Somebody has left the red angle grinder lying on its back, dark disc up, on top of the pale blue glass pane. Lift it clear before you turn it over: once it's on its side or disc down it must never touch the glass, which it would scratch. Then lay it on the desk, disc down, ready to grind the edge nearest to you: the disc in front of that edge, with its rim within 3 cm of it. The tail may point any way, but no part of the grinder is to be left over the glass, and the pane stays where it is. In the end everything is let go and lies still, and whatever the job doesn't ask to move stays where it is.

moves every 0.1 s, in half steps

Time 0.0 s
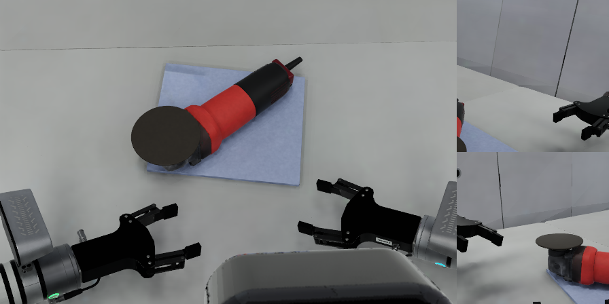C560 R529709349412525540542502591063e586653281 L488702338588522542546480413064e446653274

L503492518501498510500
L506486536501496518500
L519480551505494526500
L523480559504492532500
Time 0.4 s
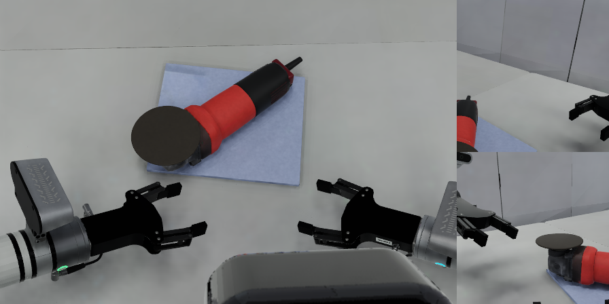C560 R529709349412525540542502591063e586653281 L490700346583535544550488414064e451655271

L508482542505490518500
L498492546505490522500
L505494558502490530500
L504488544505494522500
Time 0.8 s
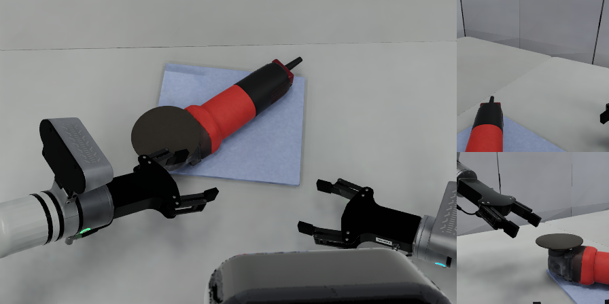C560 R529709349412525540542502591063e586653281 L492697355574546549556498417064e451656266

L502496546503494524500
L511500561502492530500e493496520
L512492547507496522500e485496513
L502500546505494524500
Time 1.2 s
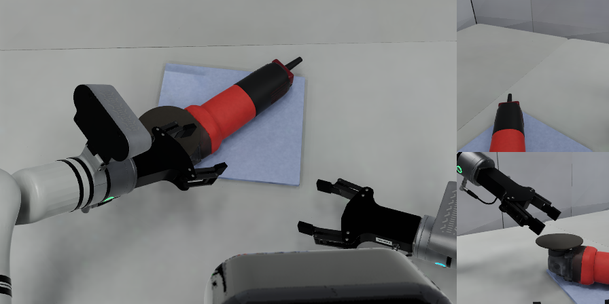C560 R529709349412525540542502591063e586653281 L493697366562558554560510421064e450655269

L501510562502490532500
L514498547505498522500
L518502545505498520500e490488534
L509518555503492528500e492484544
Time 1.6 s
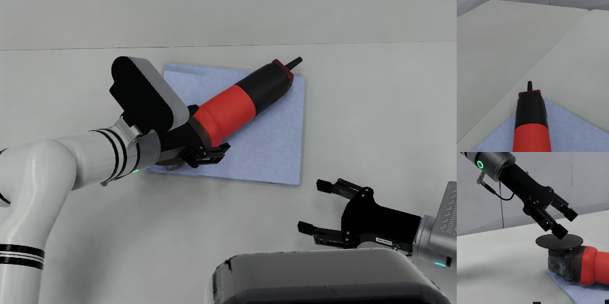C560 R529709349412525540542502591063e586653281 L495699375548567557561521424064e451653276

L506506546507496524500
L504506542505498520500
L506516538501496518500e502484538
L514512537503496518500e498482538
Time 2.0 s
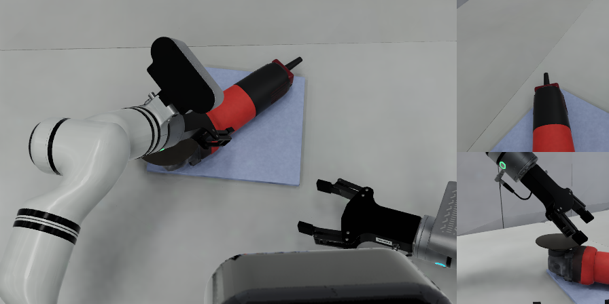C560 R529709349412525540542502591063e586653281 L496702384536572560560531426064e452651283

L504508532503498516500
L501506522503500512500
L503504518502498508500
L505508514502498508500e489486523
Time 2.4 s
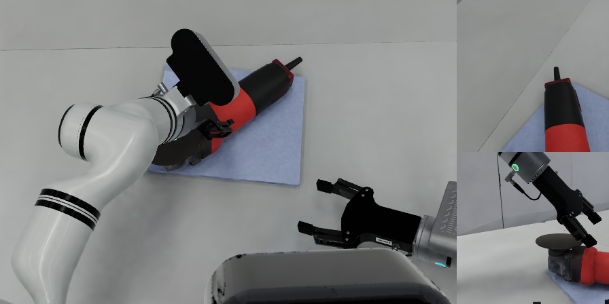C560 R529709349412525540542502591063e586653281 L497704388529574561559536428064e453648288

L507506512502500506500e481484525
L495504516502500508500
L495504516502498506500
L503504512502500506500
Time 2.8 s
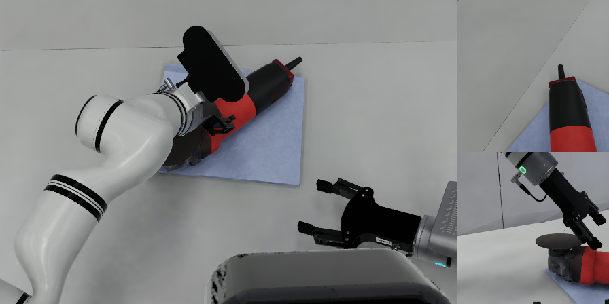C560 R529709349412525540542502591063e586653281 L496705390525575562558540429064e451646291

L503506510e489482521
L504502506e483484519
L494496508
L496498504
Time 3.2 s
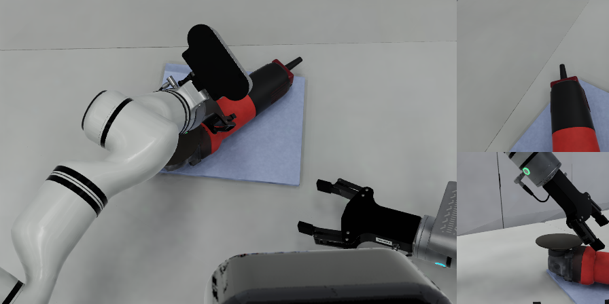C560 R529709349412525540542502591063e586653281 L497706391524575562557540429064e450644294

hold
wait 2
L502506500
L504510502500498502500
L504512504
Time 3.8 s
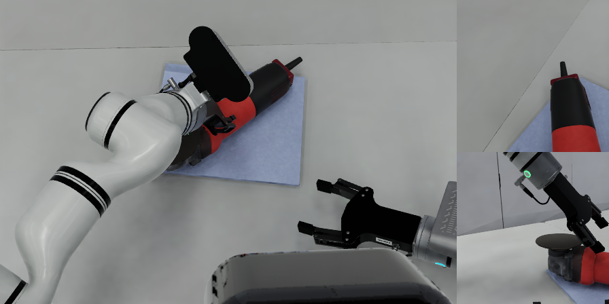C560 R529709349412525540542502591063e586653281 L497707392523575562558541429064e450644294

L506510504e487484517
L504510504e481482519
L495508510
L498508508
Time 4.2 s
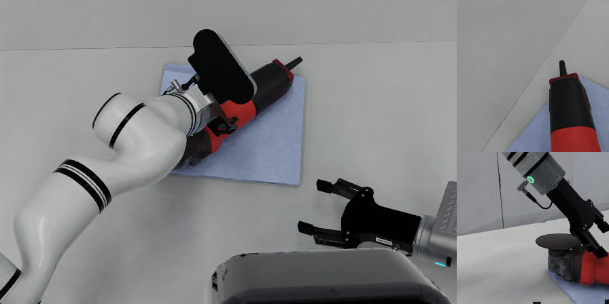C560 R529709349412525540542502591063e586653281 L497709393523575562558541429064e449642296

L502508502
L504508502e493486514
L506510502e493484518
L500508508
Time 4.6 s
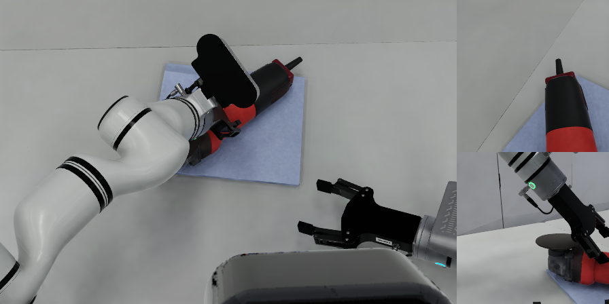C560 R529709349412525540542502591063e586653281 L499711393523575562558540429064e448640298

L500508508498500500500
L502512504
L506508504
L504510502498500498500
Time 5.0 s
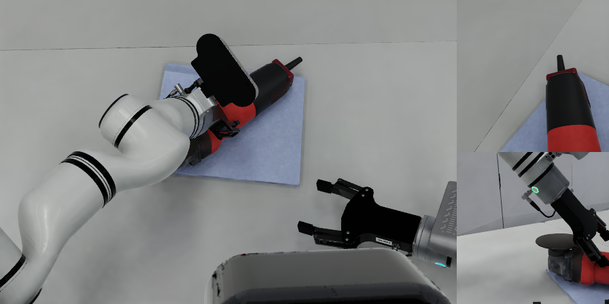C560 R529709349412525540542502591063e586653281 L498714394523576561558540429064e450639300

L506510504498500496500
L504510506496500496500e501484516
L504510506e503482518
L499504510498500498500
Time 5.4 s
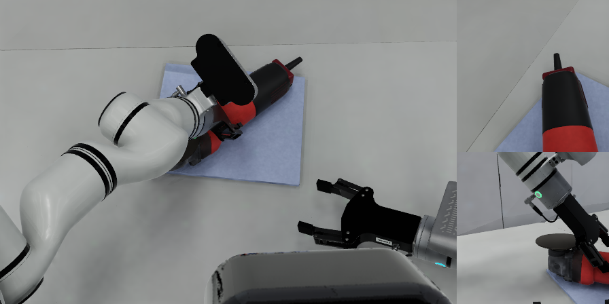C560 R529709349412525540542502591063e586653281 L499716394525577559558536427064e451636302

L500506508498500496500
L502510506496500496500
L502510504494498496500
L506510504494498496500
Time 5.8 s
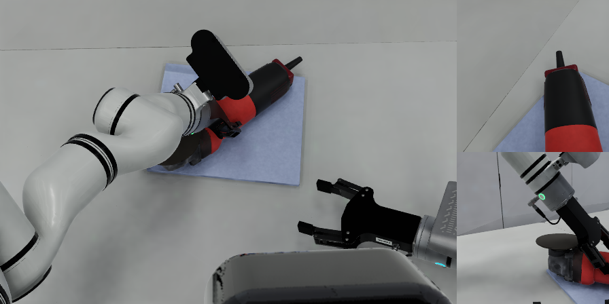C560 R529709349412525540542502591063e586653281 L499718396527577557559534427064e453635304

L504512502494500496500
L504512502494500494500
L500500500500500500500
L500500500500500500500
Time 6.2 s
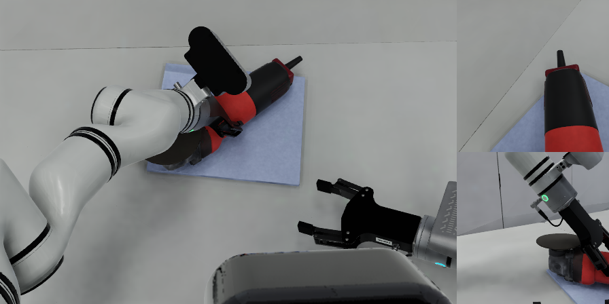C560 R529709349412525540542502591063e586653281 L499719397529578556560531426065e455633305

hold
hold
hold
hold
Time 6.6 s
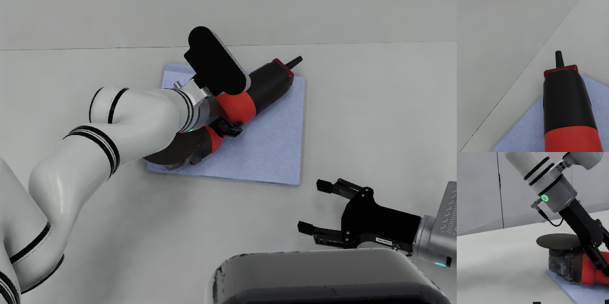C560 R529709349412525540542502591063e586653281 L499719397529578555559531426065e456633306

L498502500500500500460
L498502500500500500460
L498502498500500500460
hold
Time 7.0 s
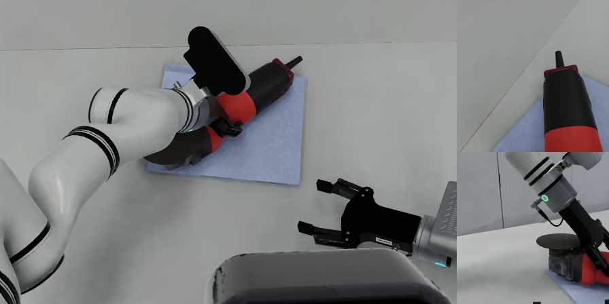C560 R529709349412525540542502591063e586653281 L499719397529578556559531426065e455633305

hold
L500498498
L500494498500498500490
L500492492500490500490
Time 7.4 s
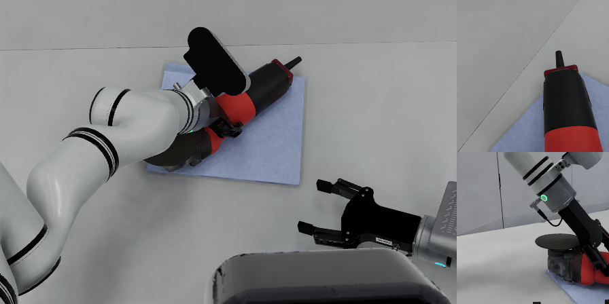C560 R529709349412525540542502591063e586653281 L499719396529578555560530426065e455633305

L501490488500484500490
L503492486502482502490
L503492488504482502490
L508494492504490502490
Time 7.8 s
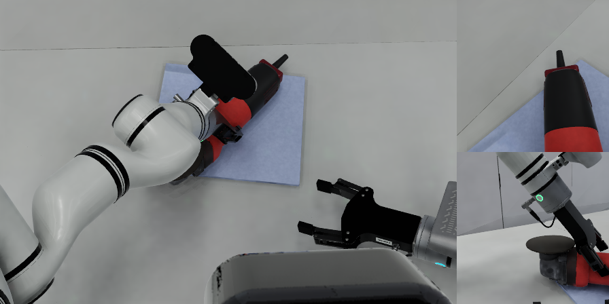C560 R529709349412525540542502591063e586653281 L498719393519579559571530436064e453636302

L510496493502492500490e502502500
L509498490500488498490e502498502
L509498488500488500490
L507500490502492500490
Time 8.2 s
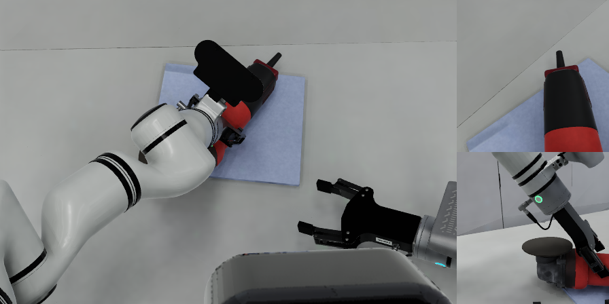C560 R529709349412525540542502591063e586653281 L498719392514578560576530443064e454637302

L509502490502494500490
L508502494500496498514e500492508
L508502494e497490510
L508502496
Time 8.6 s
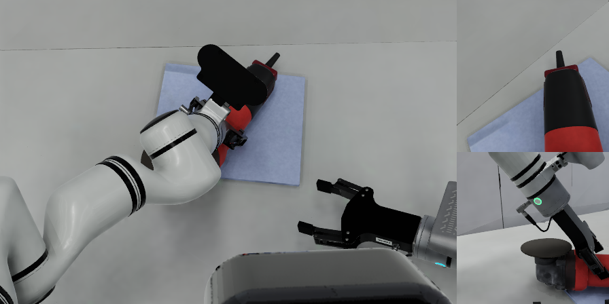C560 R529709349412525540542502591063e586653281 L498719391512578561578531445065e454636302

L506500498
L506500498
L506500498
L506500498
L506500498
L506500498
L506500498
L506500498
L506500498
L506500498
L506500498
R500494492490500503500 L504500498494500492500
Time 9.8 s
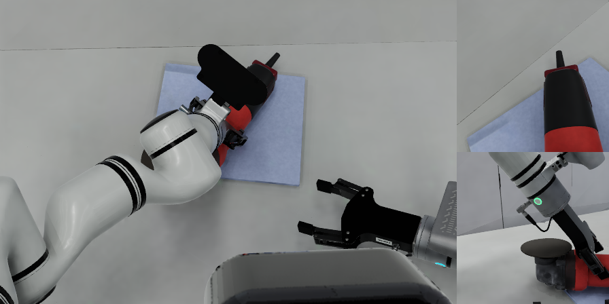C560 R529709349412525540542504591063e586653281 L498719391513578561578530445065e454636303

R501488486480500507500 L502500500489500483500
R499484476473500511500 L498500502483498477500
R499482474469500510500 L496500506483496477500
R499490482482500507500 L496498508489496485500
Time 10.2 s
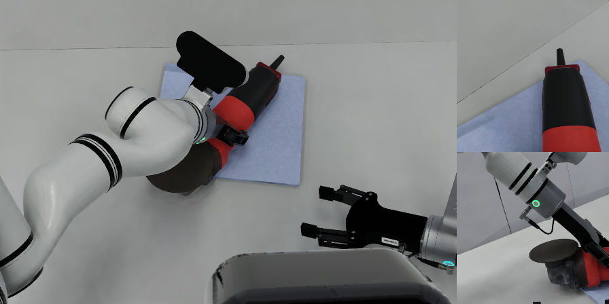C560 R530705346410526536542523588063e585654277 L499720390523582553580515442065e452634305

R499492486486500505500 L496498508493496490500
R499490484480500507500 L498500506493498490500
R499488484484500505500 L496502506493498490500
R499492486486500505500e513500487 L496502508492498492500
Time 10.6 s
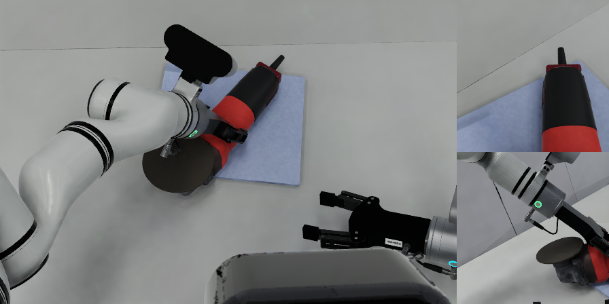C560 R529703343409526532540536584063e585655275 L499720391530583548581504442064e453632306

R499496490492498504500e516498493 L498500506
R508496498494502502500 L502500504
R506494494490502503500 L500502504498500498500
R501492488488500505500 L498504504498498496500
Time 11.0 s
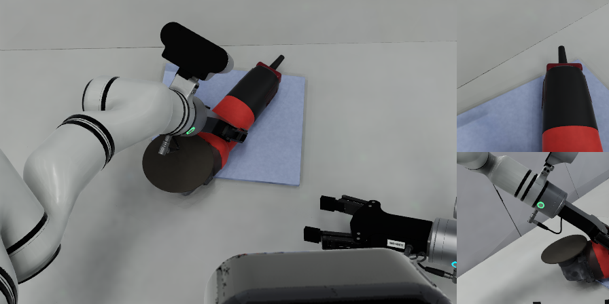C560 R529702341408526531539543581063e587655274 L499721391531583546582501442064e455631307

R499494490488498503500 L498502504
R500498496 L498502502500500498460
L496500504500500500460
L496500504498498500460
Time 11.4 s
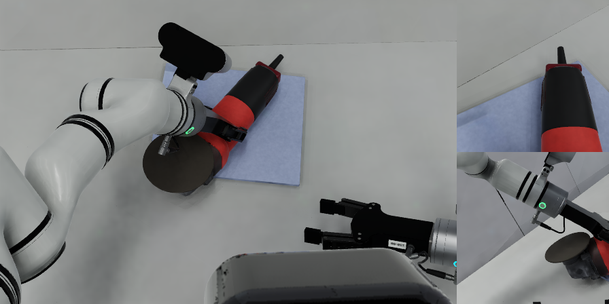C560 R529701341408526530539546580063e587655274 L500721391533583546582500442060e456631307

L496500502500498500460
L496500502500498500460
L496500502
L496500502
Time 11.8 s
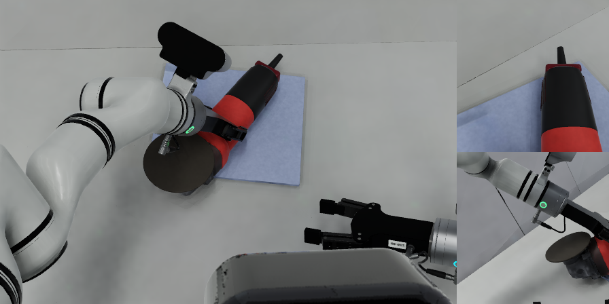C560 R529701340408526529539546580063e587655274 L500721391532583546582500443060e456631307

L496500502
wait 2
R500496496492502504500 L498488498
R500492492484502507500 L498476496
R503488488476500509500 L500450492
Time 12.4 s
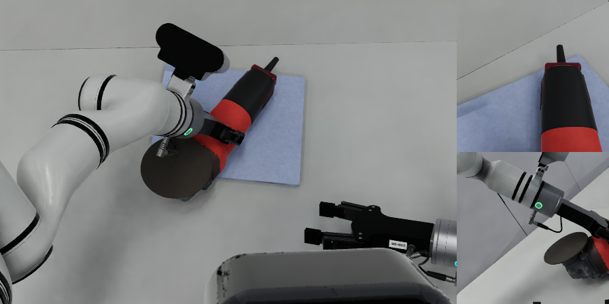C560 R529700339407525528537555575063e587654274 L498720389531584544583499444060e452631307

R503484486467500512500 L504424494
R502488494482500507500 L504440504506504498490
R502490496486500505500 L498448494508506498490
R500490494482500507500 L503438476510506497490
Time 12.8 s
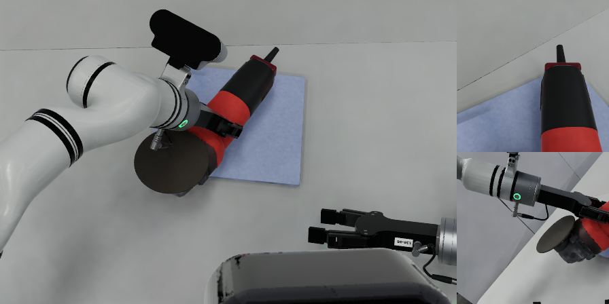C560 R530698337406524523534568565063e589654275 L498710385532584545582499442060e442630305

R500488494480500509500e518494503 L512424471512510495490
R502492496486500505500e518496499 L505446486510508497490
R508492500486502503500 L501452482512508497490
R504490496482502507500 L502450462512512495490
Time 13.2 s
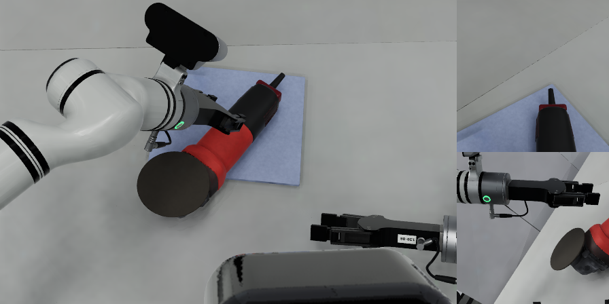C560 R530696336405523520530577556063e591653276 L501697380538578549578501437035e433630301

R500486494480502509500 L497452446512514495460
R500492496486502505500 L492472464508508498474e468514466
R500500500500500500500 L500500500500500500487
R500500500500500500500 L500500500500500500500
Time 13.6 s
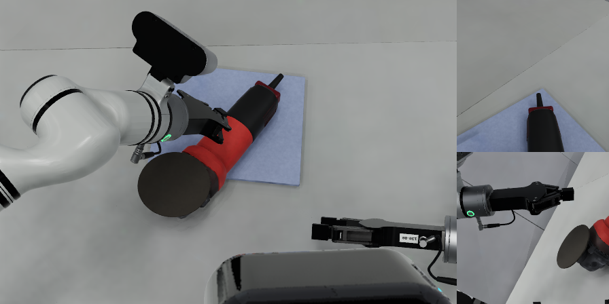C560 R530695335404522519528582550063e592653276 L500693376541576551575503434000e427632296

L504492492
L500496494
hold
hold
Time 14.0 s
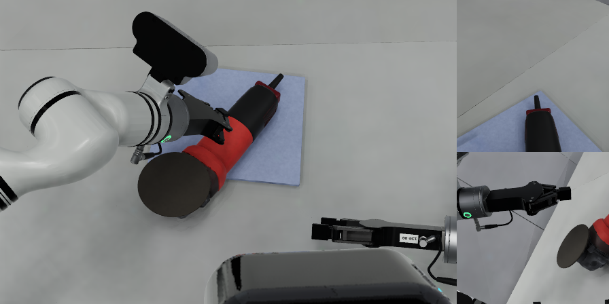C560 R530695335404522519528582549063e592653276 L500692375542575551575503434000e427632296

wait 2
L502510500500498506540
L500520504497496512540
L502530504497496516540
L502534508499496518535
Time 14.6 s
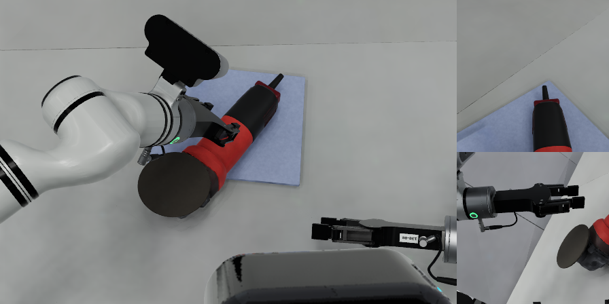C560 R530695335404522519528582549063e592653276 L498697376533579551577509437046e431633298

L504538506497496520522
L504534506497494520511
L506520502499498512500
L508518500499498510500
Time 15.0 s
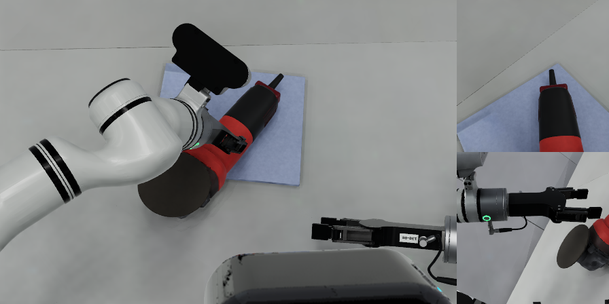C560 R530695335404522519528582549063e592653276 L498703377522583551578517439062e438633302

L500520504499496510500
L506520502497498510500
L504516502498498508500
L504508500
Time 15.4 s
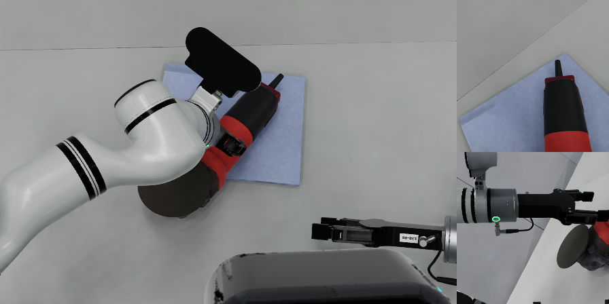C560 R530695335404522519528582549063e592653276 L498707378516585551578521441062e443633303

L502508500500500504500
L500510502500500506500
L502512502500498506500
L504512502500498506500
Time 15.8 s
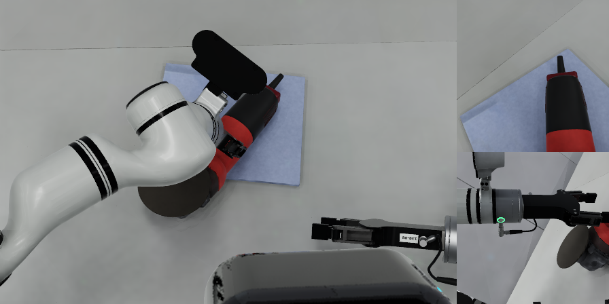C560 R530695335404522519528582549063e592653276 L498709379512585551578523442062e446633304

L502510500
L504504498
hold
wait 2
L502504500
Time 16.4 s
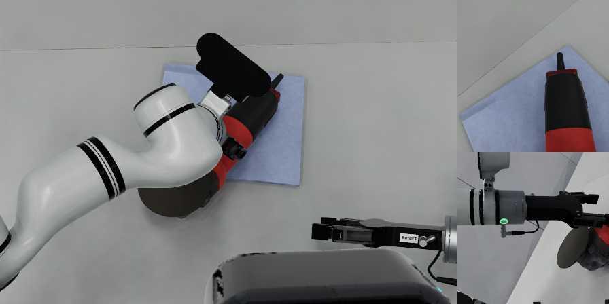C560 R530695335404522519528582549063e592653276 L498710379511586550578524442062e447633304

L504508502
L504512502
L506510500
L504510500
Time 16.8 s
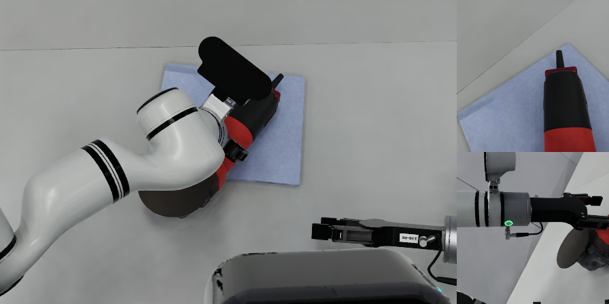C560 R530695335404522519528582549063e592653276 L498712379511586550578524442062e448634304

L504512502
L502512504
L504510502e504492508
L500506504e501488510
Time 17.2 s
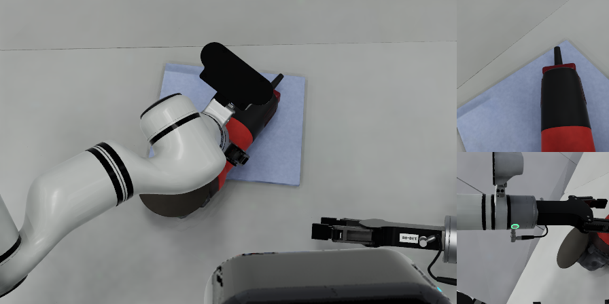C560 R530695335404522519528582549063e592653276 L499715379511586550577524442062e449634304

L495500510
L491500512498498498500
L494502508496500496500
L496504508493500490500
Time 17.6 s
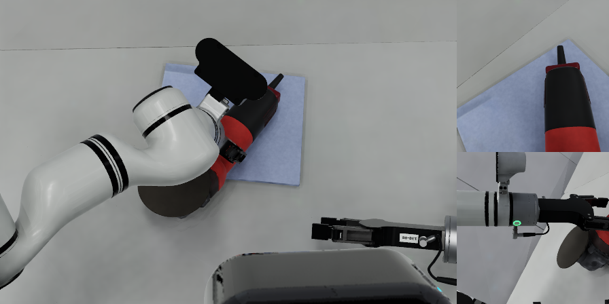C560 R530695335404522519528582549063e592653276 L498715380513587548578521441062e448632305

L496506508489498483500
L494504508493498488500
L496504506494498492500
L496508506495498490500
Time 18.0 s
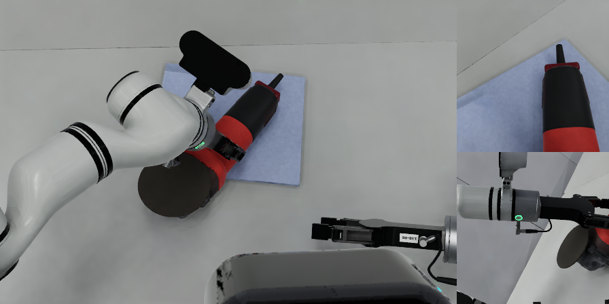C560 R530695335404522519528582549063e592653276 L498717381521588543579511440063e447631306

L496510506493498490500
L496512506493498490500
L496512504492498492500
L496512502492498492500
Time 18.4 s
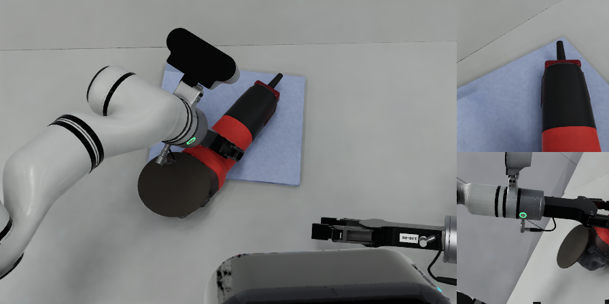C560 R530695335404522519528582549063e592653276 L498719381526588539580503440063e448631306

L496508502496498494500
L498508502
L498510502
L498512500
